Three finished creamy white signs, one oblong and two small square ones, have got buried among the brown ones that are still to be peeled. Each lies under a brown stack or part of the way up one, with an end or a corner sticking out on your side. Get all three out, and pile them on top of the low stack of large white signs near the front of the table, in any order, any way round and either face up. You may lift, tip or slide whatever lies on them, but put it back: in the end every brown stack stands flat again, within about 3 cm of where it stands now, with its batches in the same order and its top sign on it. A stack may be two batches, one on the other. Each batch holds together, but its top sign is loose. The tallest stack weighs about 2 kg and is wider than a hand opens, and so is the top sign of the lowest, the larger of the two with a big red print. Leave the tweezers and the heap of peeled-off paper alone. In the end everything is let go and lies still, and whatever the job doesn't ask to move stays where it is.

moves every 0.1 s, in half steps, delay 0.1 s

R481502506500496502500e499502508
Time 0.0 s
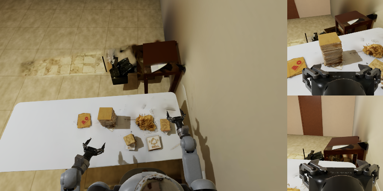C561 R563768376485524596599502515102e581761216 L425762317522554581596500473102e422719166

R431506522501484508500e499508530
R359510538502468514500e495514562
R295510547504454517500e491516592
R248506539506442517500e491514618
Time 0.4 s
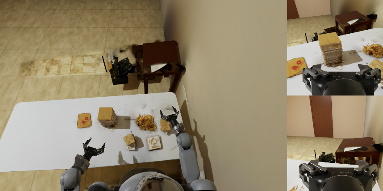C561 R537769382463520591593509535102e580763227 L425762317522554581596500473102e422719166

R220502520506432515500e490504638
R215506493505426509500e489492652
R234514469506424501500e488478658
R270526451505426493500e488464658
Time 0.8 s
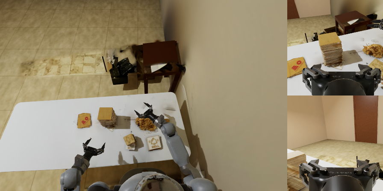C561 R480769381421511561562513578102e578761254 L425762317522554581596500473102e422719166

R321542443506432487500e489452648
R375554447506440481500e491442634
R426564459505450474500e493440616
R465558476505462476500e493442594
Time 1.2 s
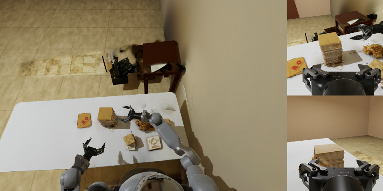C561 R452776370405518525527506596102e576754279 L425762317522554581596500473102e422719166

R489544489504474480500e494454568
R500532496504486486500e498470538
R500512500502494496500e498488516
R500504498
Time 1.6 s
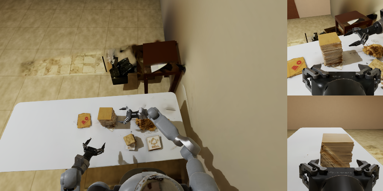C561 R450784368405528510511500599102e576745291 L425762317522554581596500473102e422719166

hold
hold
hold
R496498500500500500460 L504524519494500501500
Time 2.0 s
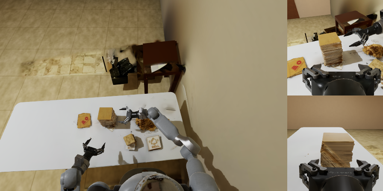C561 R450784368405528510511501599102e576745291 L425762317522554581596500473102e421720167

R494498499500500500460 L508546537488498503500
R494498499500500500460 L514544536490500501500
R494500501500500500460 L514546536490500501500e438510547
R496500502500500500468e508486515 L512556540488498503500e425508560
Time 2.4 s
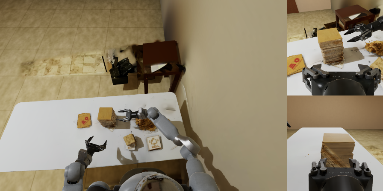C561 R449784367405528510510501599056e575745292 L426769324520559578597500475102e415725175

R494500501500500500481e510484517 L515562542486500502500
R500506500500500496493 L511542525490500501500
R500504500 L509540527492500503500e431480557
R498500500 L512554536488500503500e412474581
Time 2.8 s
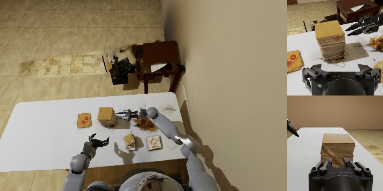C561 R448784367405529510510501599030e576743294 L428779331518565573597500476102e401726187

L513562542486500502500
R498500502 L507544525490500503500
R496500500e507488513 L507544523490500503500e460490564
R494500499e506486515 L510556531488498503500e456492584
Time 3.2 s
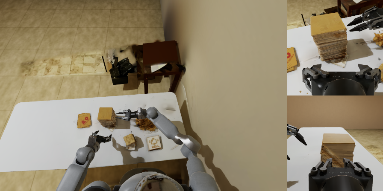C561 R447784367405528510511501599030e576743294 L430788338517571568597500477102e388724202

L508558535490500503500
R500502502 L505546523492500503500
R498500502 L502538516490498503500e480494554
L504534515490500501500e478488554
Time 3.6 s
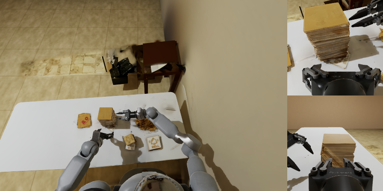C561 R447784367405529510511501599030e577741296 L432798344515576563597500478102e383724215

Re505490511 L500530514494500503500
R498500500e507488513 L499528508494498503500
R500504502 L503524506e486488533
L501518506496500502500e482480532
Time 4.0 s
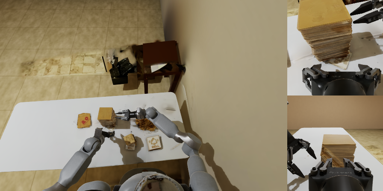C561 R446783367405529510511501599030e577740297 L433803347514579560598500478102e381724224

L500516502
L502514502496500500500
L502516502e489484527
R498498500e505490509 L502512502e482474530
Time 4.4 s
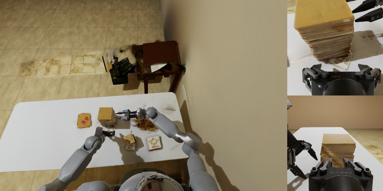C561 R446784368405529510511501599030e577739298 L433805349514580558598499479102e379721229

R496498500e505488511 L496508500
R498502500 L498504498
L500504496e490480515
L500504496e490480515
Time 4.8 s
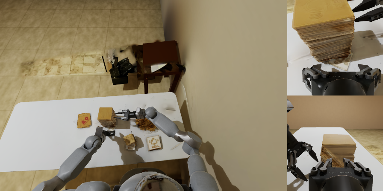C561 R446784367405529510510501599030e578738299 L433806349513580558598499479102e377719231

L500502498
L500502498
hold
hold
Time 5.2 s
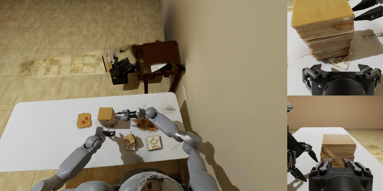C561 R446784367405529510511501599030e578738299 L433806349513580558598499478102e376717233

hold
hold
hold
hold
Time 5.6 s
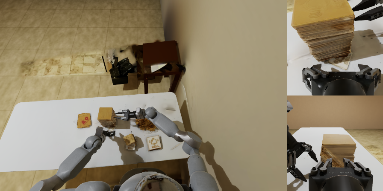C561 R446784367405529510511501599030e578738299 L433806349513580558598499478102e376716233

hold
R494496501 L502508504506500499500
R490490501 L503514506512500497500
R486486500 L506524501512500497500e496492500
R486486500 L506524501513500495500e498494500
R486486500 L500520504512502497500
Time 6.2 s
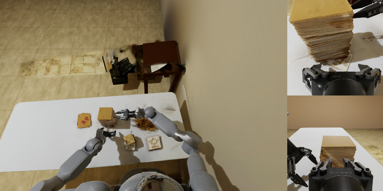C561 R444782368405529510511501599030e577738299 L434808351515574565598499479102e376716232

R486486500 L502522504510500499500
R490488499e501486512 L504516498
R490490499e503484512 L502512498
R490488499 L500508504
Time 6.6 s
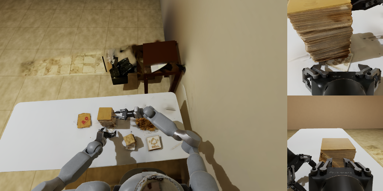C561 R442781368405529510511501599030e576736301 L434811351515570569598500479102e377718231

R490486499 L504508504
R486486498 L506508503
R484484498 L504508504
R486484498 L504508504
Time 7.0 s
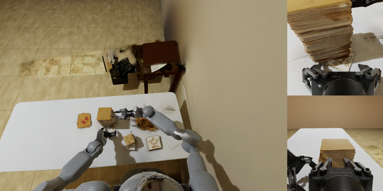C561 R440779368405530510511501599030e576735302 L434813352515570570598500479102e377719232

R490486499 L502504502
R490488499e499490508 L504502498
R492488497e501490508 L502502498
R494492497
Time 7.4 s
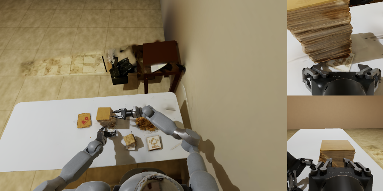C561 R440779368405530510511501599030e576734303 L434813353515570570598500479102e378720232

R496492498 L502502498
R494492497
R494492497
R494494497
R496494498
R498496498
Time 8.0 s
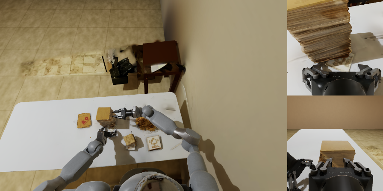C561 R439778368405529510511501599030e576734303 L434813353515570569598500479102e378720232

hold
hold
hold
L500500500500500500460
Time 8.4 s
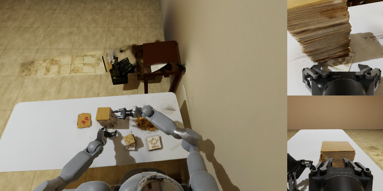C561 R439778368405529510511501599030e576734303 L434813353515570569598500479102e378720232

L500500500500500500460
L500500500500500500460
L492502497498500502460
L492502497498500502460
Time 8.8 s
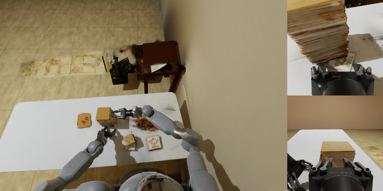C561 R439778368405529510511501599030e576734303 L435812353516570570598499478074e377719232

L492500497498500500460
L494500499
L494500499
L494500501
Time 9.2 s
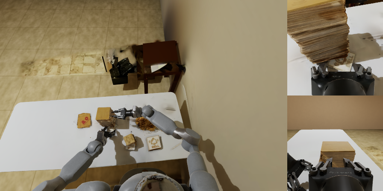C561 R439778368405529510511501599030e576734303 L435812352517570569597499478074e377719232

L494500501
L494500501
L494500501
L496502502
L496500500
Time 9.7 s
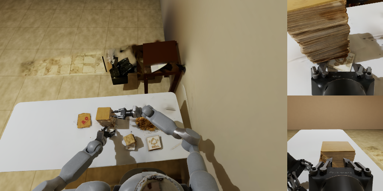C561 R439778368405529510511501599030e576734303 L435812352517570569597499478074e377719232

L498500500
hold
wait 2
L498496498
L499492494
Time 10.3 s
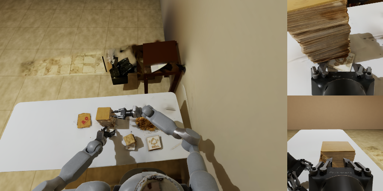C561 R439778368405529510511501599030e576734303 L434812352516571569598499478074e377718232

L496492479
L498494468
L495494453
L494492443
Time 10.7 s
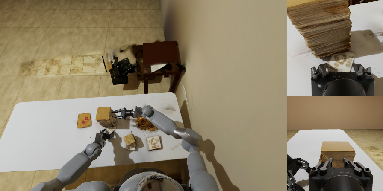C561 R439778368405529510511501599030e576734303 L432812347516571569598499478074e375714230

L502492466
L503490472
L500486468
L501486472e491472491
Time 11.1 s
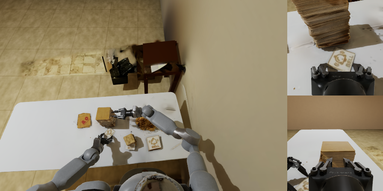C561 R439778368405529510511501599030e576734303 L430812338515571568598499479074e372705228

L506462481e486452500
L506436481
L511448493
L518478500
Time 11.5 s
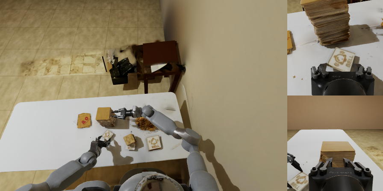C561 R439778368405529510511501599030e576734303 L428806333515571568598500479074e368694230

L512492501
L510492503
L509492505
L509490507
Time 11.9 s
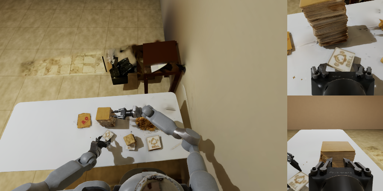C561 R439778368405529510511501599030e576734303 L428805332516571568598500478074e368691231

L507492505
L506494503
L504496502
hold
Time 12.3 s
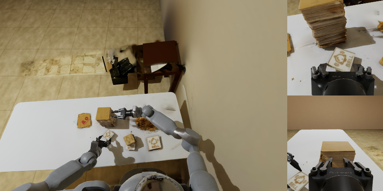C561 R439778368405529510511501599030e576734303 L429804333516571569598499478074e368690232

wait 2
R502504500 L521480494500506500490
R506506499 L542460487500514500490
R508508499 L544458487502514500490
R508508499 L546464485500514500490
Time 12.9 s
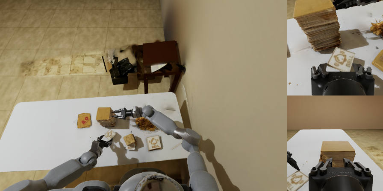C561 R440778368405529510511501599030e576734303 L434799332520570568596499472074e367685235

R506508499 L552462482498516500490
R508510499 L560454483500518500490
R506508501 L538472488500510500490
R506508499e505492507 L544484489500510500490
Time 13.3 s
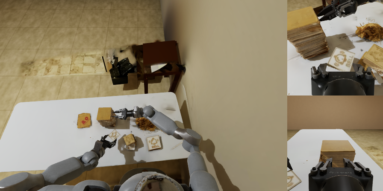C561 R441779368405529510510501599030e577734303 L445791329528571565592499461074e367678241

R506510499e507490507 L556486488500516500490
R508512499 L574478490500518498490
R504508500 L543484497502510498490e503552460
R504506500 L549490498502510496490
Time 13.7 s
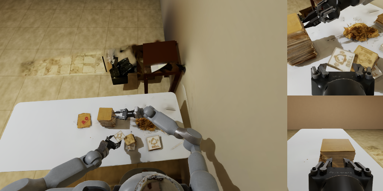C561 R442780368405529510510501599030e578733303 L456788327535571562588499452074e368688234

R506506501 L561500493500514500490
R508508501 L578500489498516498490
R508508501 L550500490498510498490
R510510501 L547502491500510500490
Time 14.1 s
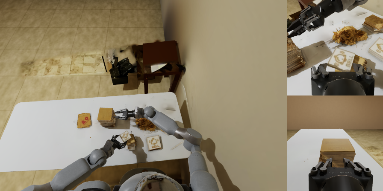C561 R443780368405528510510501599030e578733303 L467787326540570559583500444074e371702229

R512512501 L564506487500514500490
R512514501 L580504483498518498490e520558522
R510512501e507492505 L550504488498512500490e507524529
R518510502e514490504 L550504490498512500490
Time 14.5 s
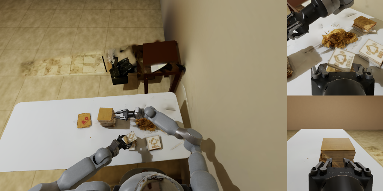C561 R443781367404528510510501599030e579733303 L478787325545570555578500437074e374712231

R526508503 L564506485498514500490
R528506503 L578504485498516498490
R516504502 L548506487498510500490e508516537
R518504500 L546506489500512500490e507510545
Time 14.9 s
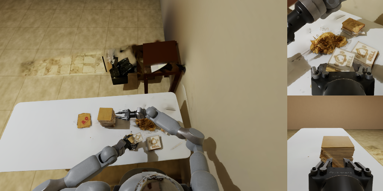C561 R447782367405529510511501599030e583732303 L492787323551570550571499430074e379722237

R522504499 L560508489500516502490
R528506501 L576508485498518500490
R520506500 L548506489498510500490
R518504500 L544514489498512500490
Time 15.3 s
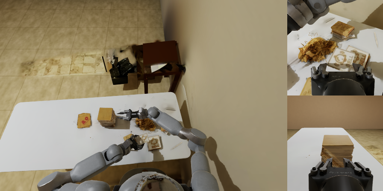C561 R450782367405529510510501599030e585732302 L503787322555570546564500423074e382725247

R522502501 L562520487498516500490e518508569
R528502501 L572524486498518502490e527510582
R520504502 L541518491500512502490
R510504501 L529536491
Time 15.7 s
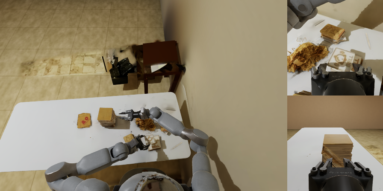C561 R454782366405529510510501599030e588731302 L514789321560570540556500417074e386728258

R504504500 L533554492
R504504502 L537558490e526518535
R506504505 L525548493e516502540
R506504505e504492504 L515540496
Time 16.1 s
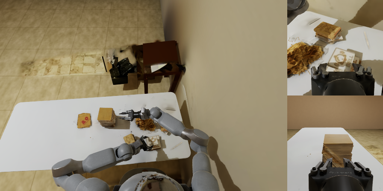C561 R454781366405529510510501599030e588731302 L520796321560570539556500417074e390731262

R506504503e503492506 L511536491
R506504503 L509532493
L507530491e505492525
L507524491e505486531
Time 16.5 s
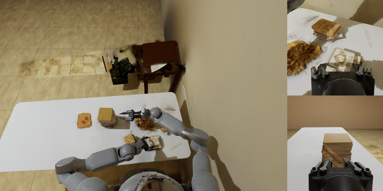C561 R454782366405529510511501599030e589731302 L523802321560570539556499417074e392732266

L501522494
L501520494
L501520492
L503520490e502490520
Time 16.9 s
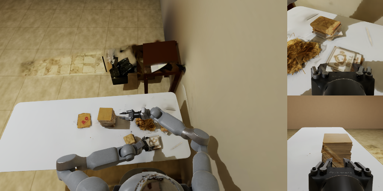C561 R455782366405529510511501599030e589731302 L523805322559570540556500417074e392730269

L501520488e501486524
L499514492
L499508494
L499508494
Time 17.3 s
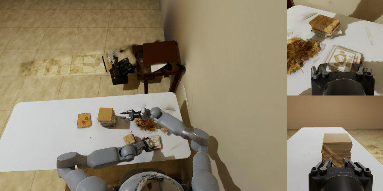C561 R455782366405529510511501599030e589730302 L523806321560570539555500417074e393729272

L499508494
L501506494
hold
hold
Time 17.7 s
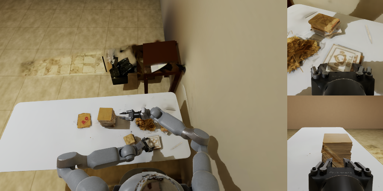C561 R455782366405529510511501599030e589730302 L523807320559570539555500417074e393729272

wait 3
R500500500500500500540 L500500500500500500520
R500500500500500500540 L500500500500500500520
R500500500500500500540 L500500500500500500517
R500500500500500500540 L500500500500500500505
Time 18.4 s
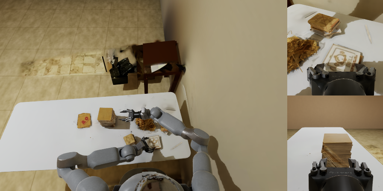C561 R455782366405529510511501599070e589730302 L523807320559570539555500417092e393729272

R500500500500500500531
R500500500500500500518
R500500500500500500506
hold
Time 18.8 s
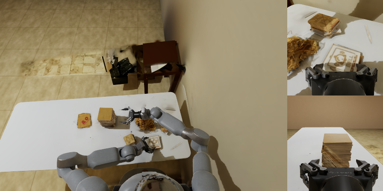C561 R455782366405529510511501599101e589730302 L523807320559570539555500417092e393729272

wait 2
L492474497494488503500
L487446492487476507500
L485428486487472505500
L478436481487472507500e502502502
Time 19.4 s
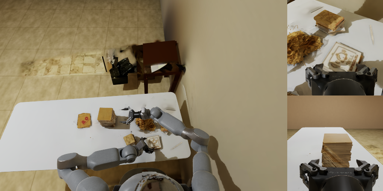C561 R455782366405529510511501599101e589730302 L519803319551576541565497424092e393730270

L461458469487470507500e496492504
L454466466489472507500
L469488468491486505500
L470482478494484503500
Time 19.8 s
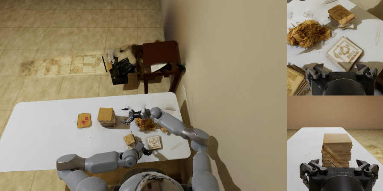C561 R455782366405529510511501599101e589730302 L511796312538583542579494439092e392730270

L446482476489472507500e489480509
L466484480492482503500e489472523
L466492484493484505500
L445500474487474509500
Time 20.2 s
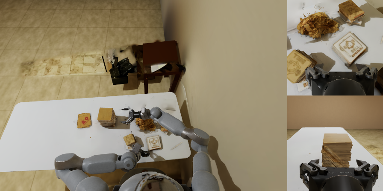C561 R455782366405529510511501599101e589730302 L503794308529586541587494452092e391727270

L437506473485470508500
L437506489487470509500e486484496
L440514495487472509500e486480500
L450516500491476507500
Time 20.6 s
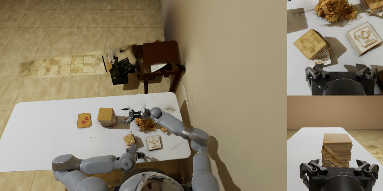C561 R455782366405529510511501599101e589730302 L490796303515592536596496472092e389726269

L456520499491480505500
L473510503496488504500
L477506507498490504500
L479506504496490502500e493484507
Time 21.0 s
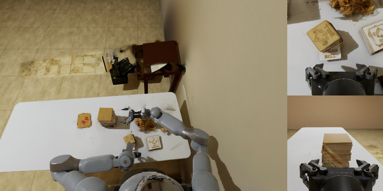C561 R455782366405529510511501599101e589730302 L483800302507595532598498483092e387724268

L479506506498490502500e491480511
L481508504498492502500
Re499492506 L484508498496494502500
Re499490508 L486506500498494502500
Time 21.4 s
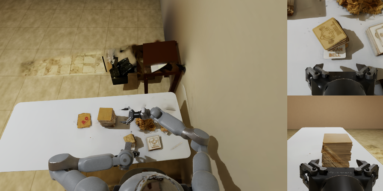C561 R454782366405529510511501599101e589730302 L479801302504595530599499489092e386722269

L487504505498494502500
L486504502498494502500e496484514
L485502506e496480516
L492502501
